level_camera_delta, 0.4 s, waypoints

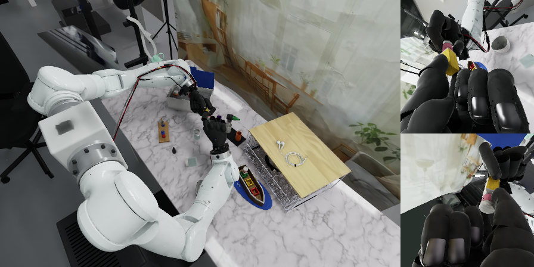R 33 690 601, -47 16 87, -10 97 -23, 17, tips 6 -128 191, 19 -146 184, 11 -119 114, 15 -111 103, 21 -115 96. L 27 702 646, 28 -32 -91, 37 91 -20, 18, tips -23 141 199, -17 158 198, -11 118 119, -7 114 105, 2 117 92. Camera 964, 0 80 60, 100 0 0

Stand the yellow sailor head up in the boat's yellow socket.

R500500500500500500483r500500500 L500500500500499500518t492493503i495509503l500500500
